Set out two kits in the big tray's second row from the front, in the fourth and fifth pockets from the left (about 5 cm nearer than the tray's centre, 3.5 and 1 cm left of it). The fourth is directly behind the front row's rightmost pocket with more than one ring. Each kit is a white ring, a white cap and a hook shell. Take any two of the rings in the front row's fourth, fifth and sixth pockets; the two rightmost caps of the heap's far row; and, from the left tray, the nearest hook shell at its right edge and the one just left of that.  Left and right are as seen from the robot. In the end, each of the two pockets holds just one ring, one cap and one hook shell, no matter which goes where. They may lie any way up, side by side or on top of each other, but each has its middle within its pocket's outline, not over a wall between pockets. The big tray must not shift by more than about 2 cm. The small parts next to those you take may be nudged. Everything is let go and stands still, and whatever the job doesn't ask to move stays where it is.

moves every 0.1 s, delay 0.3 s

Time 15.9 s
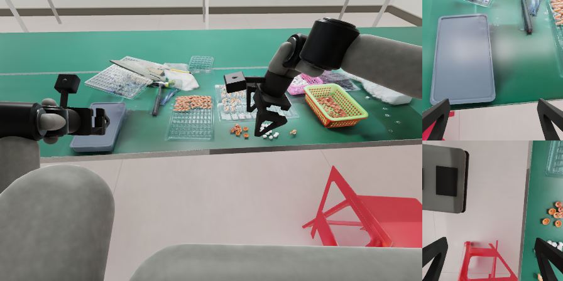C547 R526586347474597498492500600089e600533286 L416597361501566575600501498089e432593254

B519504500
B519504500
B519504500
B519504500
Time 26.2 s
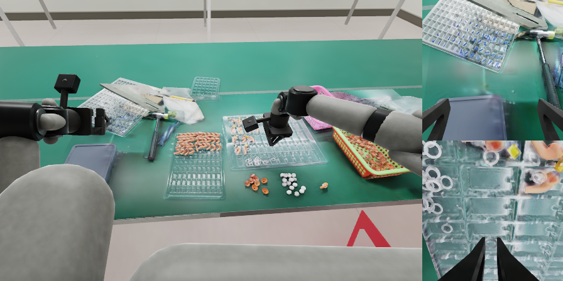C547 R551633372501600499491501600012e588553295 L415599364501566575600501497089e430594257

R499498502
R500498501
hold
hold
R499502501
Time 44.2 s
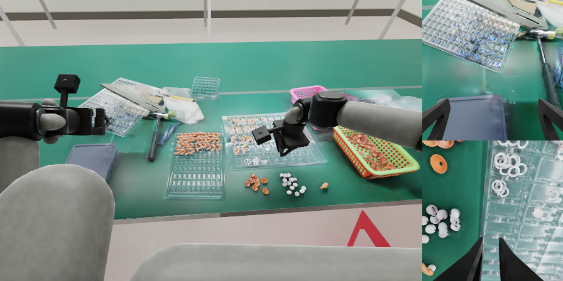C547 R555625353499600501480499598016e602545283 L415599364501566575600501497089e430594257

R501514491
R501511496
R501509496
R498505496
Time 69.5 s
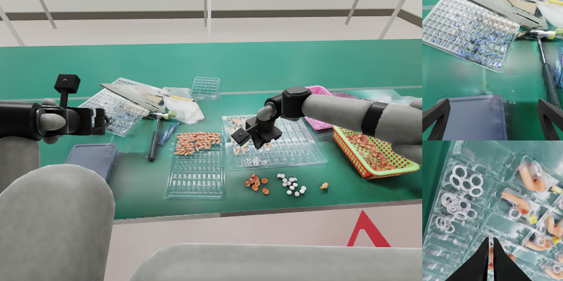C547 R540634368500600500449500586005e586548297 L415599364501566575600501497089e430594257

R501502499499500500505
R501501498
R501501499
hold
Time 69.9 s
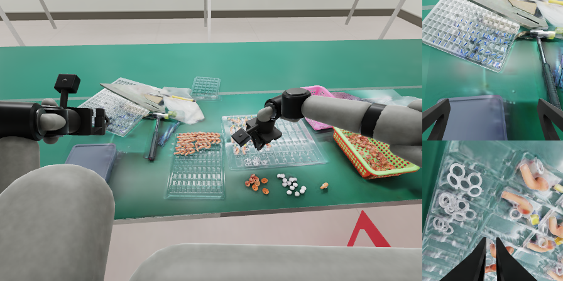C547 R540634368500600500449500586010e585549297 L415599364501566575600501497089e430594257

R500495499
R499489499
R501480500
R502472501
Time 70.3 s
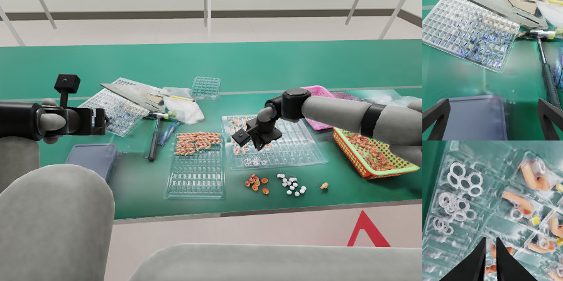C547 R540635368500600499449500586010e586548297 L415599364501566575600501497089e430594257

R513461499501501499526
R520453496501502499526
R531450493500502498515
R537452490
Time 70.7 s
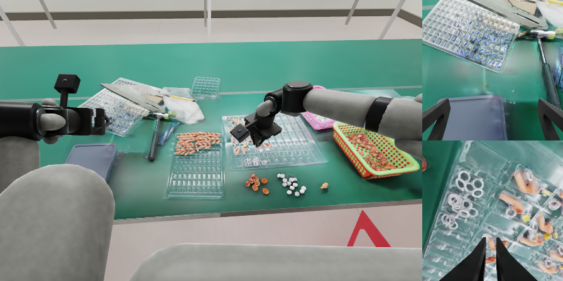C547 R538627367498600499447500585015e587545296 L415599364501566575600501497089e430594257

R531464492
R522474495
R511487496
R503495497
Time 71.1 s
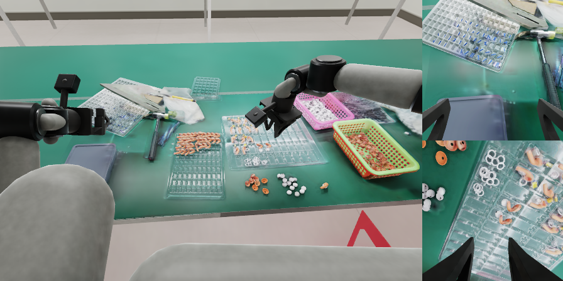C547 R548610364499600499449500586035e595534291 L415599364501566575600501497089e430594257

R501498498
R501498498
R501498498
R500498499
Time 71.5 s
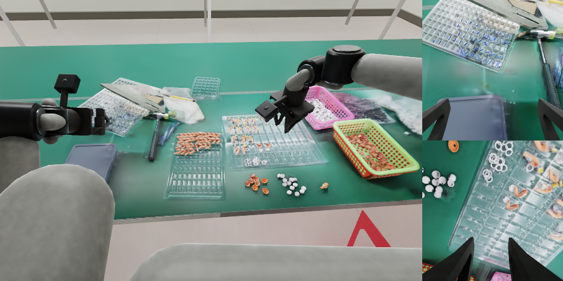C547 R551606363500600499449500586035e598530288 L415599364501566575600501497089e430594257

R500498499
hold
hold
hold
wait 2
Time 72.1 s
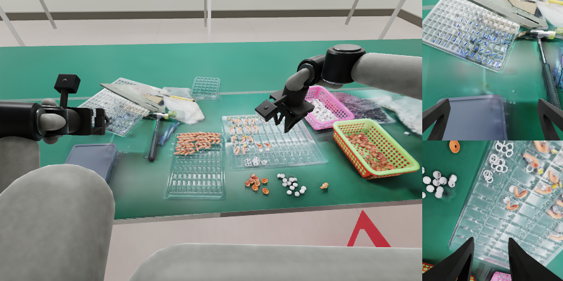C547 R551605363500600499449501586035e598530288 L415599364501566575600501497089e430594257

hold
hold
hold
hold
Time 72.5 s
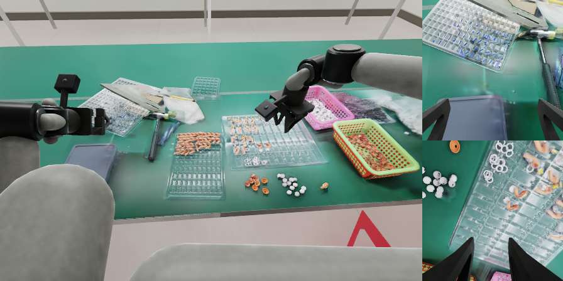C547 R551605363500600499449501586035e598530288 L415599364501566575600501497089e430594257

hold
hold
hold
hold
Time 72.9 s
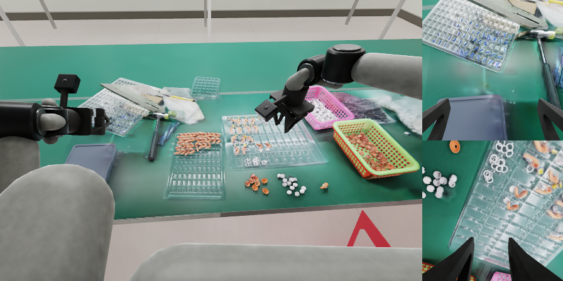C547 R551605363500600499449501586035e598530288 L415599364501566575600501497089e430594257

hold
hold
hold
hold
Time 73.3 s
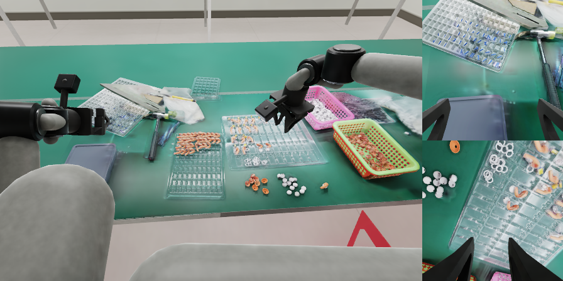C547 R551605363500600499449501586035e598530288 L415599364501566575600501497089e430594257

done
